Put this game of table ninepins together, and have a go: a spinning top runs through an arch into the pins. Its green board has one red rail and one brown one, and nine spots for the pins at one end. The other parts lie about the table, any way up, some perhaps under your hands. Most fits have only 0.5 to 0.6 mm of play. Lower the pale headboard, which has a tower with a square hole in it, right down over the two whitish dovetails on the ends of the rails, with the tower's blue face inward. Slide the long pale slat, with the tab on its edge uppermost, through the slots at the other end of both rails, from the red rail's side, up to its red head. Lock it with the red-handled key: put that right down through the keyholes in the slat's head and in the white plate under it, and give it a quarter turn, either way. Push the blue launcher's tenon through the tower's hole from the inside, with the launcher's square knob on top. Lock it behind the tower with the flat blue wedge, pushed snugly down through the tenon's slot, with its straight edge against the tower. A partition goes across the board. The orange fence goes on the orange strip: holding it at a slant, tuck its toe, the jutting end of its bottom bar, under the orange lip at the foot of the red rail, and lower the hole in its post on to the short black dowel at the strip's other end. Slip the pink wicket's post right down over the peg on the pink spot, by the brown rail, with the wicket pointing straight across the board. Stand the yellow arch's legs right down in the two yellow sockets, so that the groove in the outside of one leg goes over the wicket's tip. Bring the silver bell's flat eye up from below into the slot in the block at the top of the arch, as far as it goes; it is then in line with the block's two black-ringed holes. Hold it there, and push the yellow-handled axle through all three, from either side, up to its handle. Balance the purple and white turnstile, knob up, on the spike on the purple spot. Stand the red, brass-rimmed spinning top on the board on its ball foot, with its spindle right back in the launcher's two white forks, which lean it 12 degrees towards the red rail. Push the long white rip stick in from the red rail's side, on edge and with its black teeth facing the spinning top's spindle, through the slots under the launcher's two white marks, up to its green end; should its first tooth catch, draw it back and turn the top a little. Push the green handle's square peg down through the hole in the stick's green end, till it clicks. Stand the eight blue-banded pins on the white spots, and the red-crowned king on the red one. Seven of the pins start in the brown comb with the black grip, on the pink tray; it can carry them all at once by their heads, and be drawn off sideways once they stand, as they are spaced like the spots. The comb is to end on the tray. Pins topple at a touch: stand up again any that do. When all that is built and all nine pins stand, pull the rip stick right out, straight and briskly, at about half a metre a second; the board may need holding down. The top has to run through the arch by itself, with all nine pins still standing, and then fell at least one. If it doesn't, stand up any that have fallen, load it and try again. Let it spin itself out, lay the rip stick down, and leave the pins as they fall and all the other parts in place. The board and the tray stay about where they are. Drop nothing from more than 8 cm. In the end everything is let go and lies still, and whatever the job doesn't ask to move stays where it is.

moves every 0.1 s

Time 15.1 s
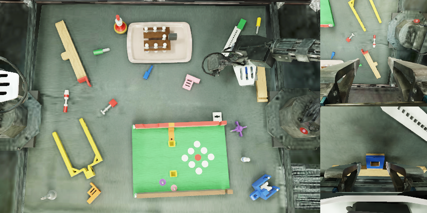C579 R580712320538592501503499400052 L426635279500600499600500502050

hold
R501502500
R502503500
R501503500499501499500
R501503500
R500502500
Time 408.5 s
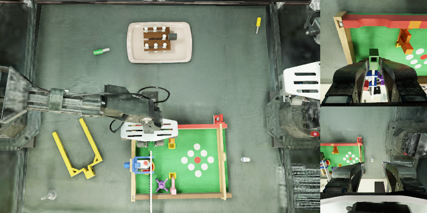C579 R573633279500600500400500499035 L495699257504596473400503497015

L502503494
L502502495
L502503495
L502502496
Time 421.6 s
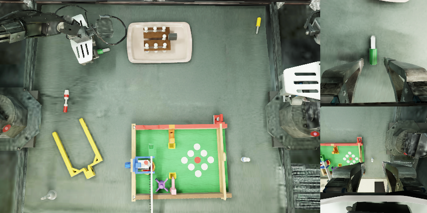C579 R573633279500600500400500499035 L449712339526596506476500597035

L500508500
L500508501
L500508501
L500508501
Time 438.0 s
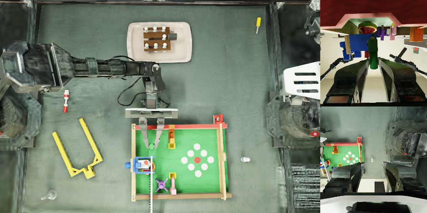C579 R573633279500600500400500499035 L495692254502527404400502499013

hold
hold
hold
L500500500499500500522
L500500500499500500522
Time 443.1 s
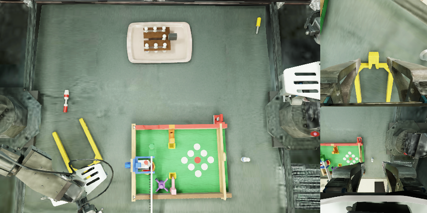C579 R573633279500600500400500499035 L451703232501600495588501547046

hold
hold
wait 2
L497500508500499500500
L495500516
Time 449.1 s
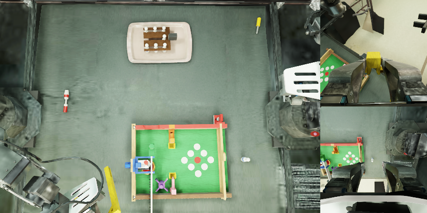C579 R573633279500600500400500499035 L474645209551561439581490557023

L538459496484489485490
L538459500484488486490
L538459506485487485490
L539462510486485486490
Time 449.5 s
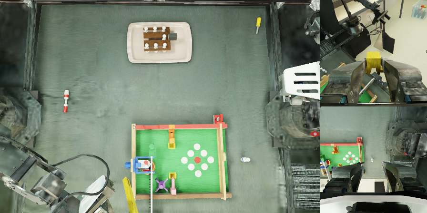C579 R573633279500600500400500499035 L486634210567541438571489570023

L538470516487484487490
L536478520488483489490
L535484525489481490490
L534488528490481491490
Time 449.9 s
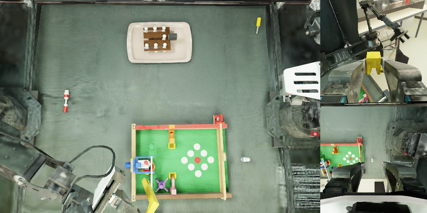C579 R573633279500600500400500499035 L496628215581525447556491582023

L533491531492480491490
L532496534492479492490
L530502537493478493490
L528507539493478494490
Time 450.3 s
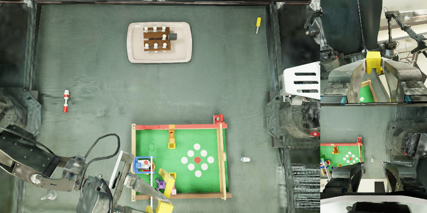C579 R573633279500600500400500499035 L507627227594511469532496595023

L518505529496485495490
L515509528498486495490
L515516530498485495490
L514516529498486495490
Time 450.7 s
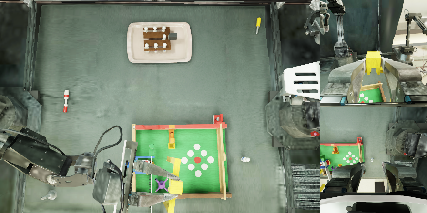C579 R573633279500600500400500499035 L512633237599506486514500599023

L511521526499488495490
L508526523500489495490
L506527521501490496490
L504514514501494497490
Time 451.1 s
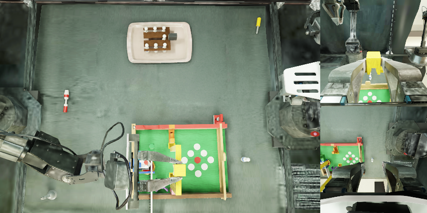C579 R573633279500600500400500499035 L514643244600502498502500600023

L502512508501497497490
L501513506501498497490
L501515505
L501512505
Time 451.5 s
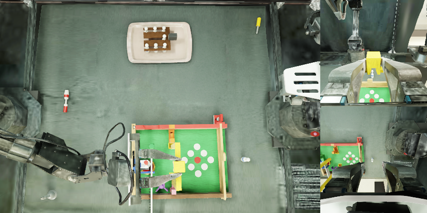C579 R573633279500600500400500499035 L515649245600501500500500600023

L501506504
L501503504
L501503505
L501504504
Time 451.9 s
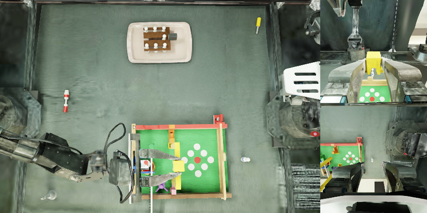C579 R573633279500600500400500499035 L515652245600501500500500600023

L501505503499499499490
L501505503
L500503503
L500500502
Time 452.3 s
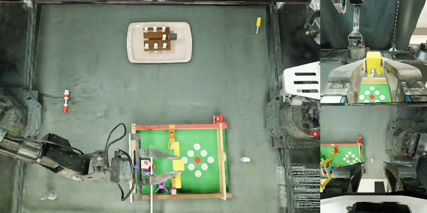C579 R573633279500600500400500499035 L515654245600501501499501600023

L500498502
L501496502
L500496502
L500496502
L500496502
L501497502
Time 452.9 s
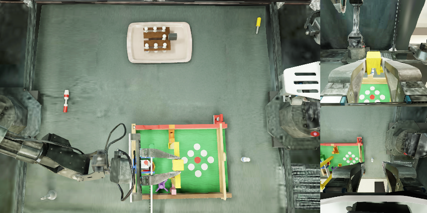C579 R573633279500600500400500499035 L515654245600501501499500600023

L501497502
L501498502
L500498500
L500498500
L500498499
hold
hold
hold
L500498499
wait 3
L500501499501501499490
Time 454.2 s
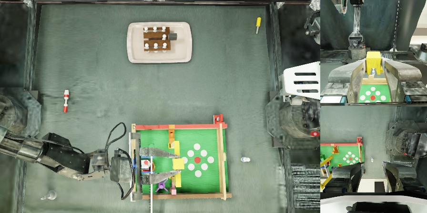C579 R573633279500600500400500499035 L515654246600500501499500600023

L501505498
L501507499
L501511500
L500513500
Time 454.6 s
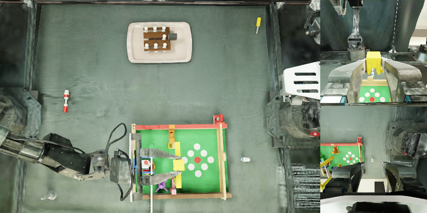C579 R573633279500600500400500499035 L515654245600498500500500600023

L500514500
L500515501
L499516503
L499514504
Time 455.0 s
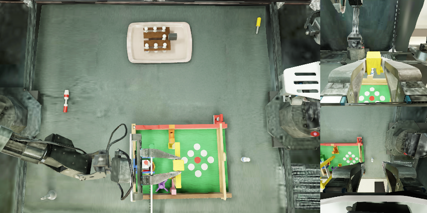C579 R573633279500600500400500499035 L515656245600498500500501600023

L500513505
L500511505
L500509503
L500510502
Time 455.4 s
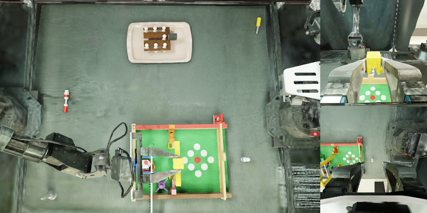C579 R573633279500600500400500499035 L515657246600498500500500600023

L500509502
L500508502
L500508502
L499506502
L500504502
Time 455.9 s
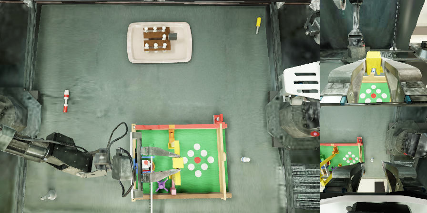C579 R573633279500600500400500499035 L515659246600499500500500600023

L500502501
hold
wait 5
L499503500500501501490
L499504500
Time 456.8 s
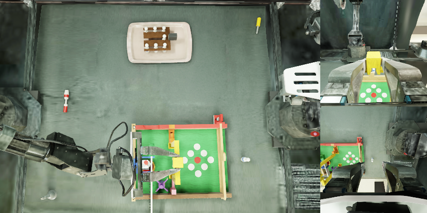C579 R573633279500600500400500499035 L515660247600499500500500600023

L500505501
L500503500
hold
hold
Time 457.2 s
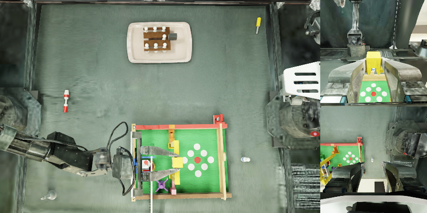C579 R573633279500600500400500499035 L515661247600500500500500600023

L500501501
hold
L501501501
hold
L500501500
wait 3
L500502499
L500502499
L500503499
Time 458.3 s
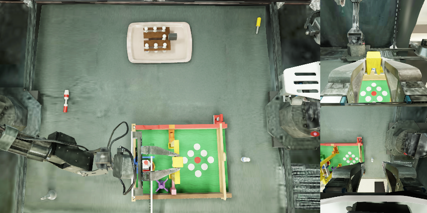C579 R573633279500600500400500499035 L515662247600500500500500600023

L499503500
L499505500
L500505499
L500504500
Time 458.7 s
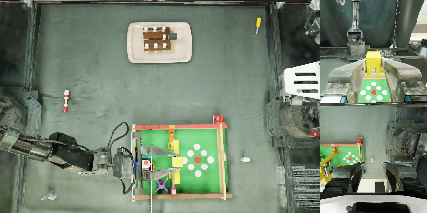C579 R573633279500600500400500499035 L515663247600500500500500600023

L500502499
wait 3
L499501498
L499503497
L499504497
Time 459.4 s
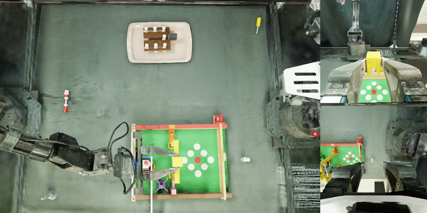C579 R573633279500600500400500499035 L515664247600500500500500600023

L499503497
L499504497
L499503498
L499504498
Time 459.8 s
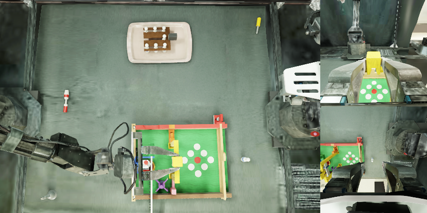C579 R573633279500600500400500499035 L515665247600500500500500600023

L499505497
L499506498
L499503497
L499502497
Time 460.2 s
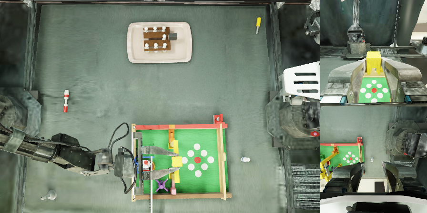C579 R573633279500600500400500499035 L515666247600500500500500600023

L499501498
L499501498
L499501497
L499501498
L499501498
L499502498
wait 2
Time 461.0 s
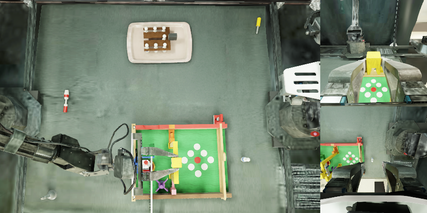C579 R573633279500600500400500499035 L515667246600500500500499600023

L500501500
L500503500
L500504500
L500506500
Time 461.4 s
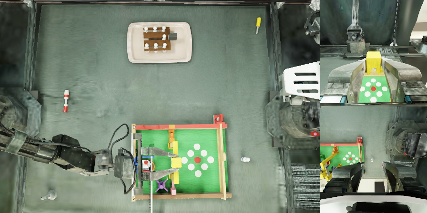C579 R573633279500600500400500499035 L515668246600500500500500600023

L500507500
L500507500
L500507500
L500506500
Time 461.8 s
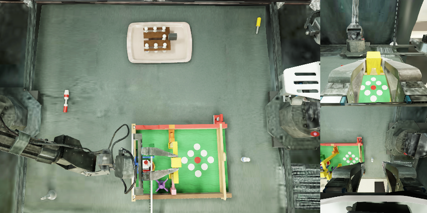C579 R573633279500600500400500499035 L515670246600499500500500600023

L500506501
L500507500
L500506500
L500504501
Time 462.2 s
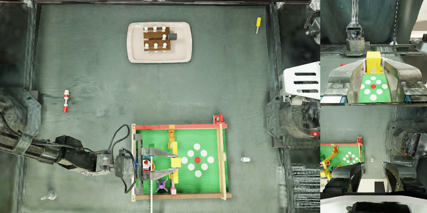C579 R573633279500600500400500499035 L515671246600499500500500600023

L500504501
L500505501
L500505501
L500505501
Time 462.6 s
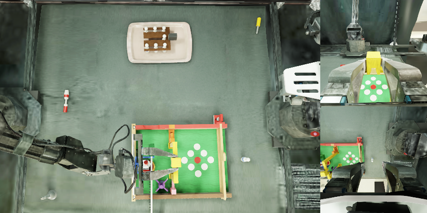C579 R573633279500600500400500499035 L515671246600499500500500600023

L500504501
L500504501
L500504501
L500504500
L500504500
L500500500
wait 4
L500501500500500500522
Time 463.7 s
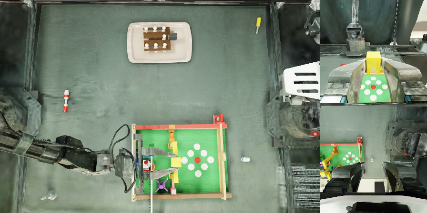C579 R573633279500600500400500499035 L515671246600499500500500600024

L500501500500500500522
L500500500500500500518
L500496500
L500496500
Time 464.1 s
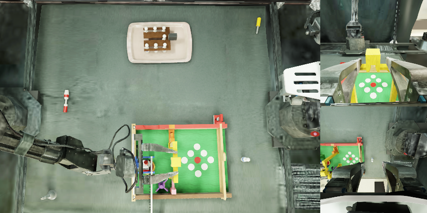C579 R573633279500600500400500499035 L515673246600500500500500600043

L500496500
L500496500
L500496500
L500496500
L500496500
L500498500
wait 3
L491486500500500499500
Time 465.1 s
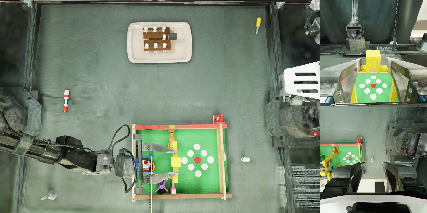C579 R573633279500600500400500499035 L514671247600499500500500600043

L481472499499500498500
L475472482500506503500
L474480465501512509500
L476492451502518513500
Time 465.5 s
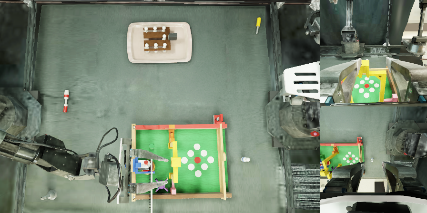C579 R573633279500600500400500499035 L507662239600504491509501600043

L477499443502520514500
L475509444504521515500
L471515443505522516500
L468516448506522516500
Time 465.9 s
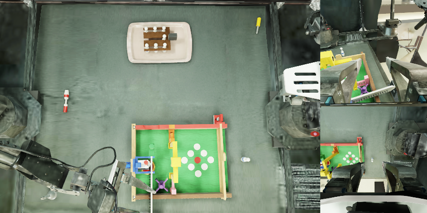C579 R573633279500600500400500499035 L497666220591524467534501594043

L465518451507521515500
L461519455509520515500
L458519458509520515500
L454520462511521516500
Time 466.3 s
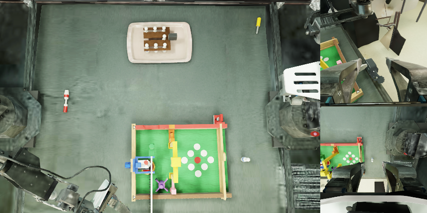C579 R573633279500600500400500499035 L483674204574545450556501583043

L452520467512520516500
L449522475513519516500
L447522479514518516500
L446522487518518515500
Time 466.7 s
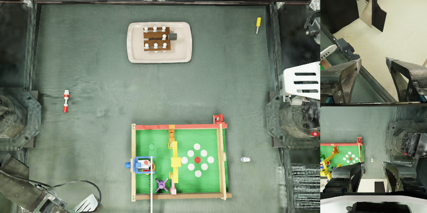C579 R573633279500600500400500499035 L464683195549566444573504568043

L445522493520519513500
L445521502521519513500
L445520508522517514500
L447518516524516513500
